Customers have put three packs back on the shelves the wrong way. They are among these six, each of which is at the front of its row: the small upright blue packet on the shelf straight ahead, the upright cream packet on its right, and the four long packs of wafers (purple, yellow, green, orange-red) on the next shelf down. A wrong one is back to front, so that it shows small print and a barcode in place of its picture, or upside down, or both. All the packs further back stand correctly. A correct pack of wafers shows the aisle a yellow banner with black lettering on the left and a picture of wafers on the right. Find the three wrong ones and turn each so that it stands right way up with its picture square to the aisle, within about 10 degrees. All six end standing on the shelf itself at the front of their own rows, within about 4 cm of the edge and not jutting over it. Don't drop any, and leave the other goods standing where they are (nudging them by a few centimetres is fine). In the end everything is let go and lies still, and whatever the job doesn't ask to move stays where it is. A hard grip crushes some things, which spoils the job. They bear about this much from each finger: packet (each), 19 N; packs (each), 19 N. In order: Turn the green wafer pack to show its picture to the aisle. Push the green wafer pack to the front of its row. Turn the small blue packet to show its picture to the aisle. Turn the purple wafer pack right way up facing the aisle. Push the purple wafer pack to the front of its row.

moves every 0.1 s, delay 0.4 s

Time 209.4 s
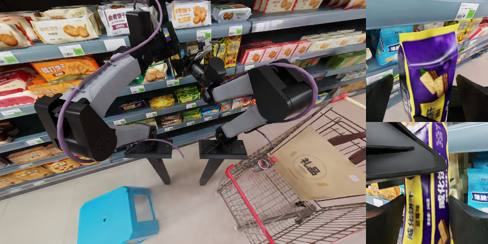C552 R495566392433464565563519575056 L494563396538514591585456472086

L500500500500500500489
L500500500500500500489
L500500500500500500489
L500500500500500501489
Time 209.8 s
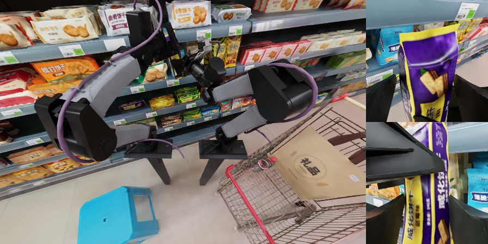C552 R495566392433464565563519575056 L494563396538514591585456472073

L500500500500500501489
L499500500500500501489
L499500500500500501489
L499500500500500501494
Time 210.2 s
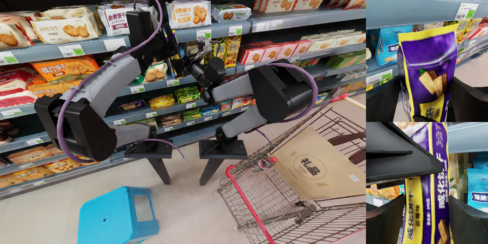C552 R495567392433464565563519575056 L494563396538514591585455472063

L499500500500500501494
L499500500500500501494
L499500500500500501504
hold
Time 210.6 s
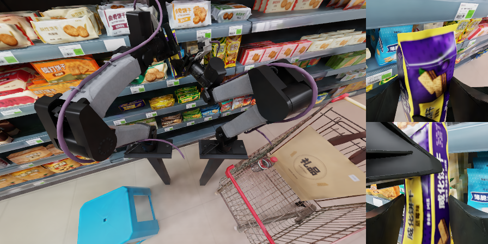C552 R495567392433464565563519575056 L494563396538514591585455472062

hold
L500500500500500500514
L500499500500500500511
L500499500500500500507
L500498500
L500497500
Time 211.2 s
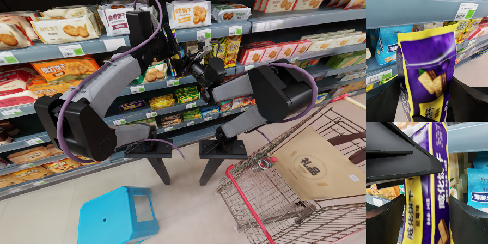C552 R495567392433464565563519575056 L494563396538515591585456472065

L500497500
L500496498
L499496497
L499496496
L498494495
L499494495
L499494496
L500494497
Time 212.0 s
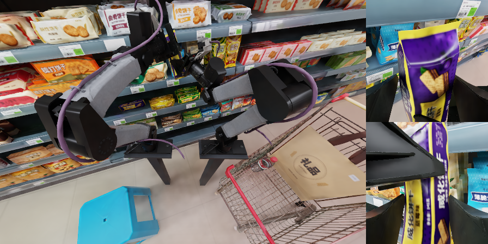C552 R495567392433464565563519575056 L494564396538516591585456472073

L500494497
L500495497
L500495497
L500495498
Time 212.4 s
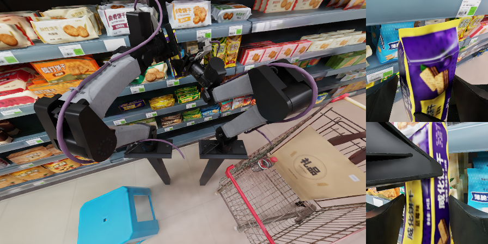C552 R495567392433464565563519575056 L494564395538516591585456472073

L500496499
L500498500
L500498500
L500498500
L500498500
L500498500
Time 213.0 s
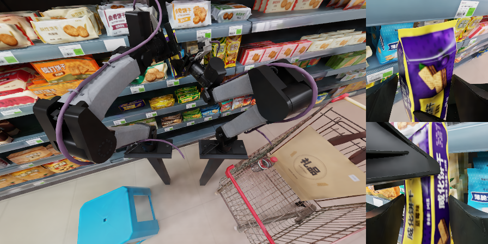C552 R495567392433464565563519575056 L494563395538515591585456472073

L500498500
L500498500
L500498500
L500498500
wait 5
L500500500500500500494
L500500500500500500494
L500500500500500500489
L500500500500500500489
L500500500500501500489
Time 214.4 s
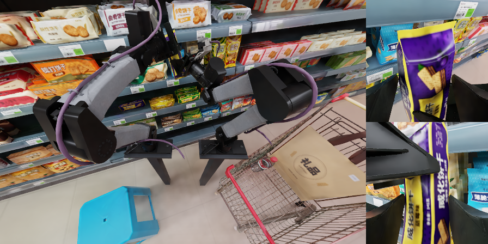C552 R495567392433464565563519575056 L494562395538515591585456472071

L500500500501500500489
L500500500501500500489
L500500500500500500494
L500501500500500500494
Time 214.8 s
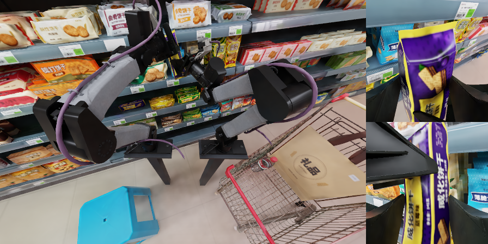C552 R495566392433464565563519575056 L494562395538515591585456472062

L500500500500500500494
L500500500500500500504
hold
hold
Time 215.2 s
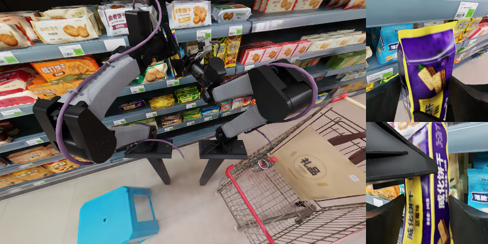C552 R495566392433464565563519575056 L494562395538515591585456472062

R500500500500500500522
R500500500500500500522
R500501500500500500515
R500503500
R500504500
R500504500
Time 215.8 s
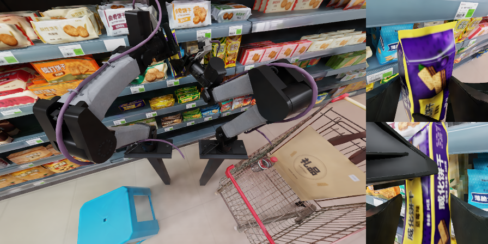C552 R495566392433463565563519576077 L494562395538515591585456472062

R506501496
R513497491
R522491484
R527490479
R517499483 L488500493504500502500
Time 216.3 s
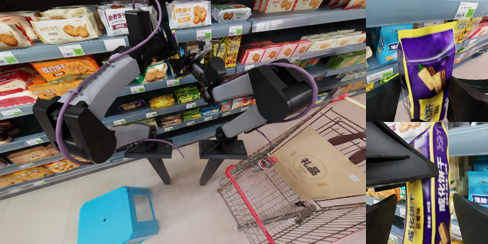C552 R495565392433462564563519576077 L494562395538515591585456472062

R506508490497497498500 L475500486507499504500
R498515497496498497500 L468508479509499509500
R498517500495499497500 L470515477510501512500
R499514500496499498500 L475521479509503514500
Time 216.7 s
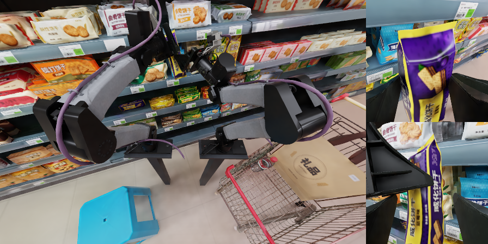C552 R504557387436459565564517575077 L493562395537514592585456472062

R500513500497499498500 L479530484507504517500
R499511499 L483537488506506520500
R500508500 L489537492503506519500
R500504500 L491540496502507519500
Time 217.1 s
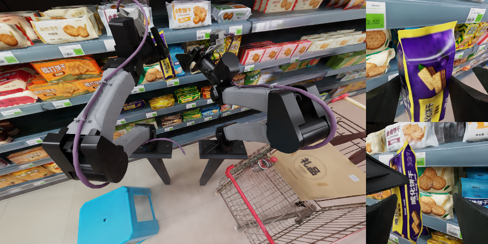C552 R504558386434461565563518575077 L478563388530505595590466473062

R500502500 L491541499502508520500
L490545501500507520500
L491547502499508520500
L492546503499509520500
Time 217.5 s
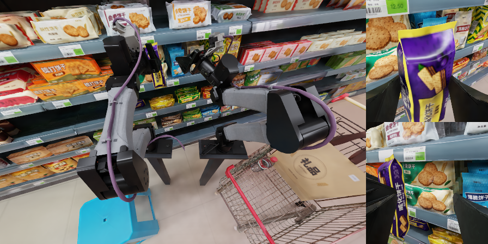C552 R503561386433463565563519576077 L471571385530504595594484471062

L490549505498509519500
L495538503498507514500
L496538502498508514500
L494541502498508515500
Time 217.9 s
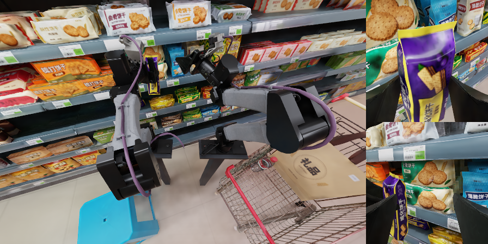C552 R503561386433463565563519576077 L466583386533509594594502467062

L491548503498508516500
L495542501497507512500
L496541500497508513500
L496542500498508515500
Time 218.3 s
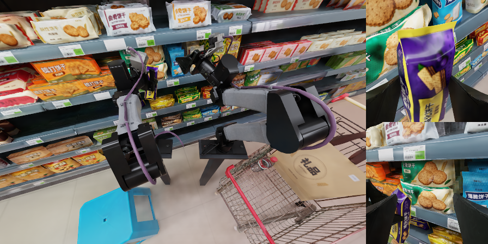C552 R503561386433463565563519576077 L462594388535515592591515462062

L494548500498509517500
L497541498498507513500
L496539497498508514500
L495541497499508515500
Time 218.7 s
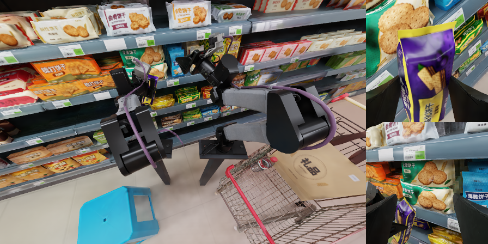C552 R503561386433463565563519576077 L458606390537523590587525457062

L494548496498508516500
L494551494497508518500
L493550493497509520500
L493543493498508519500
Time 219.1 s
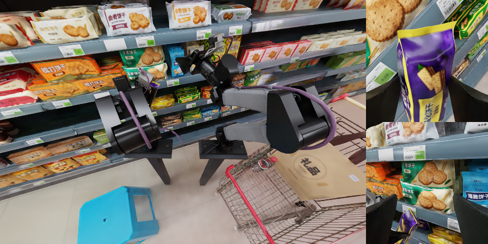C552 R503561386433463565563519576077 L455618391538530588580536453062

L490543493497507520500
L486544493497506522500
L488538492497504519500
L485538491496503520500
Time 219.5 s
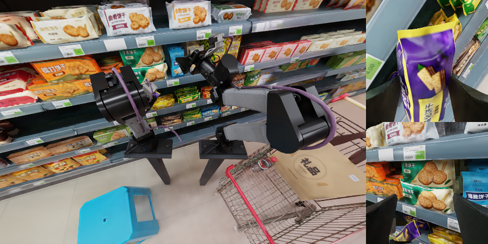C552 R503561386433463565563519576077 L451632391538539584570548447062

L482538492496503522500
L485532491496502518500
L481530492495501520500
L475529495496500522500
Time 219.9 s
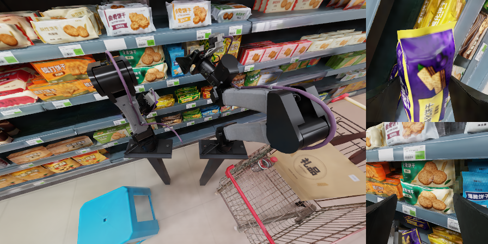C552 R503561386433463565563519576077 L446642391533546583557560444062

L480525494496500517500
L475524495495499519500
L468521498497498523500
L474518498497498518500
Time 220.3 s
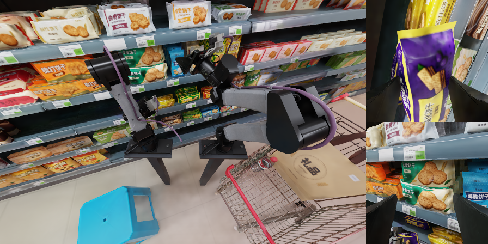C552 R503561386433463565563519576077 L439651390523553581545569442062

L472520494494497518500
L470518494495496520500
L473515495496497518500
L482515501495498511500
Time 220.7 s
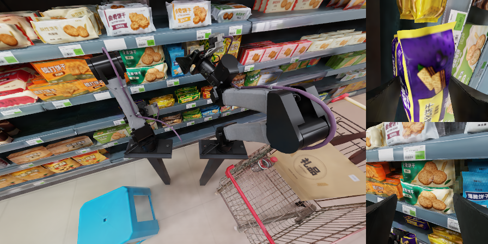C552 R503561386433463565563519576077 L430657390510559580533574442062

L489511509496499505500
L492509515498500503500
L496510512
L502511505496501500500
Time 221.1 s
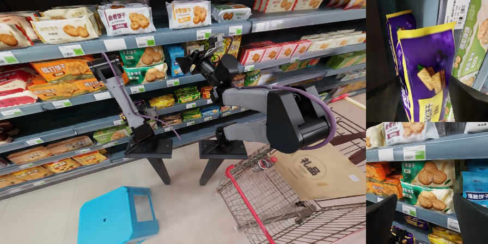C552 R503561386433463565563519576077 L422660390498561579523577441062

L503510503496501499500
L503509504
L502508506
L503508506
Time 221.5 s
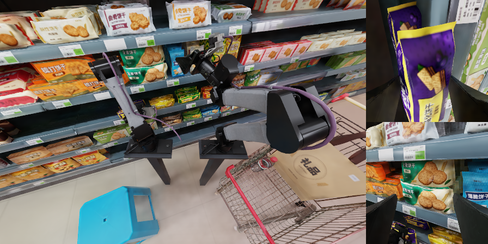C552 R503561386433463565563519576077 L418661396495561579521578442062

L503510504
L503511504
L504510502
L505509499
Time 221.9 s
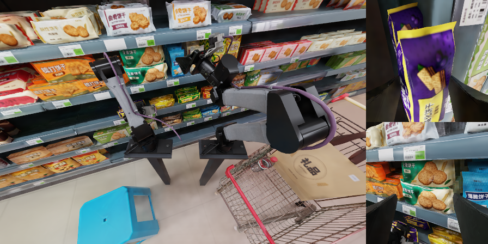C552 R503561386433463565563519576077 L417661399495561579520578441062

L506509497
L506509496
L506509497
L506509497
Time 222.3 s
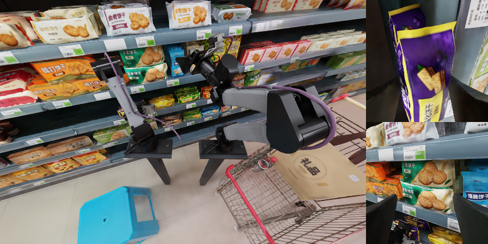C552 R503561386433463565563519576077 L416662400495561579520578441062

L504507497
L502504498
L501502498
hold
hold
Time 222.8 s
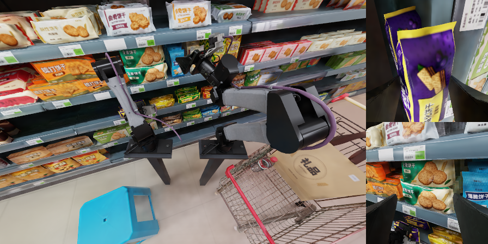C552 R503561386433463565563519576077 L417663400495562578520577440062

hold
L501507499
L501513500501500500500
L501515500
L499512502
L498505503
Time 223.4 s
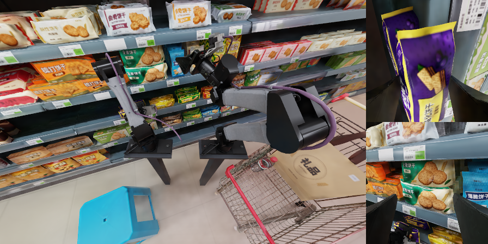C552 R503561386433463565563519576077 L418665399496563578521576439062

L497501505
L498501505
L497500507
L497499509
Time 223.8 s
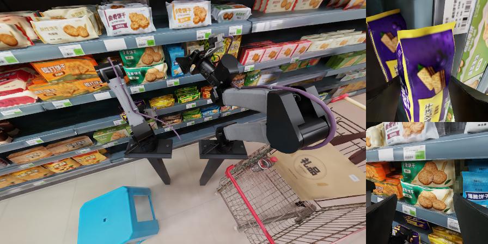C552 R503561386433463565563519576077 L418669399496563578521577439062

L497499508
L497499508
L497498509
L498498508
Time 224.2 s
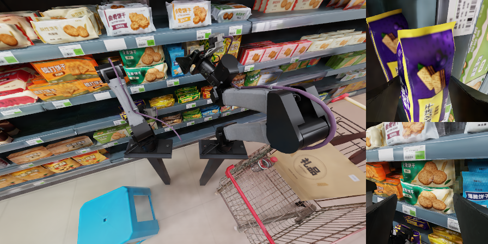C552 R503561386433463565563519576077 L417670401495562578521577440062

L498498506
L499498504
L499498503
L499498503
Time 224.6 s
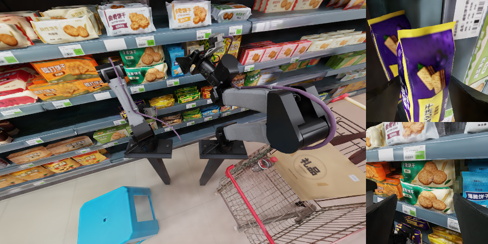C552 R503561386433463565563519576077 L417670403496562578520577440062

L499498503
L499498503
L499498503
L499498502
L499498502
hold
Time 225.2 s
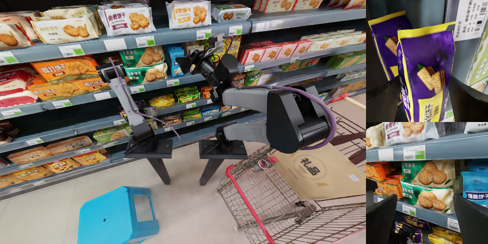C552 R503561386433463565563519576077 L417670403495562578520577440062

hold
hold
L500499500
L500499499
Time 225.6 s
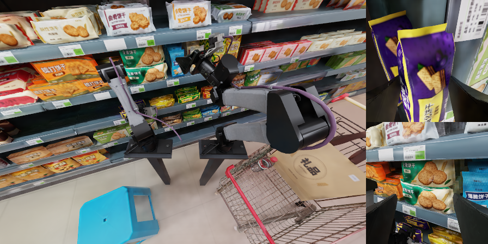C552 R503561386433463565563519576077 L416670403495562578520577440062

L500499499500500500516
L500499499500500500516
L500499499500500500511
L500498499
L500498499
L500498499
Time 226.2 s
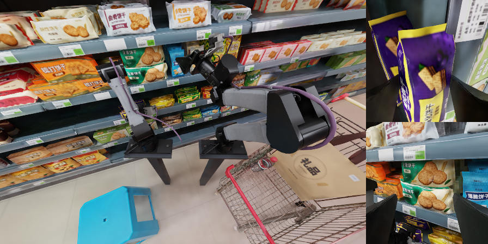C552 R503561386433463565563519576077 L416670403496563578522577439077

L500498499
L500498499
hold
hold
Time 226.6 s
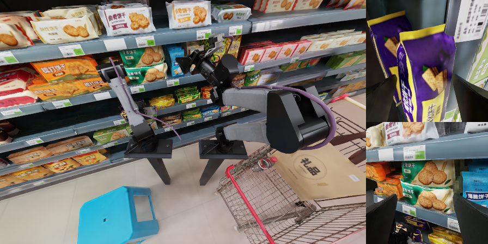C552 R503561386433463565563519576077 L416670403496563578522577440077

L501500498
L501501498
hold
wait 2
L501500500500500500510
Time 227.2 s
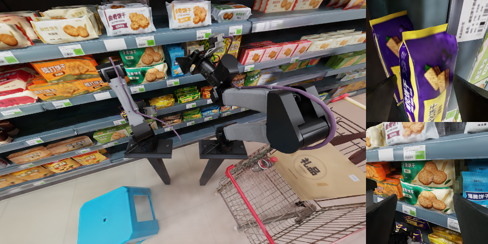C552 R503561386433463565563519576077 L416669403495563578522577440077

L500500500501500500510
L500499500501500500506
L501499499
L502499497
L502497497
L502496498
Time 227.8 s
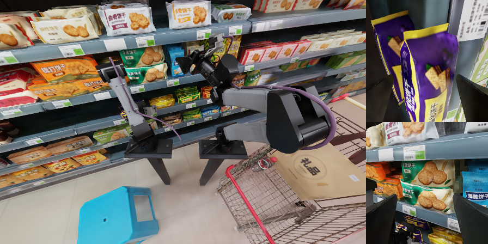C552 R503561386433463565563519576077 L416669404495561579521578441086

L502495499501500500500
L502495498
L501495498502500500500
L501493498
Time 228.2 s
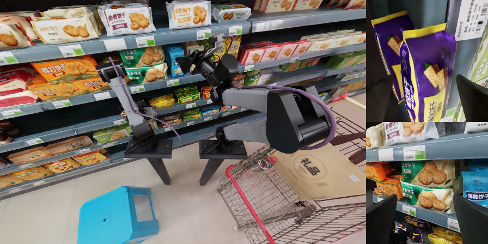C552 R503561386433463565563519576077 L417668403495562578521577440086

L501494498
L501493497502500500500
L500492497
L500495497
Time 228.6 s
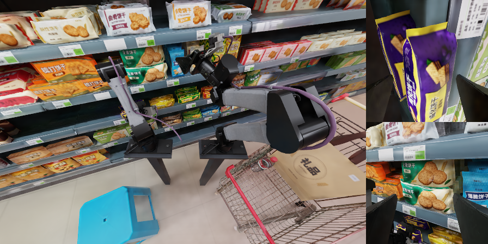C552 R503561386433463565563519576077 L418667402495561579520578441086

L499497499
L499498500
hold
L495498498
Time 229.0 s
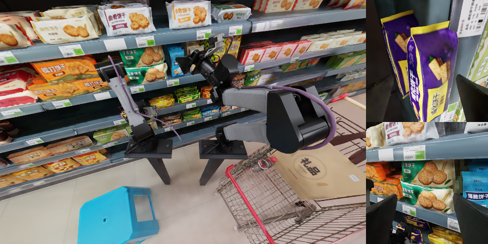C552 R503561386433463565563519576077 L418665401495560580520579442086

L491497497499500499500
L490498496
L493497499
L494497501
L494498500499502500500
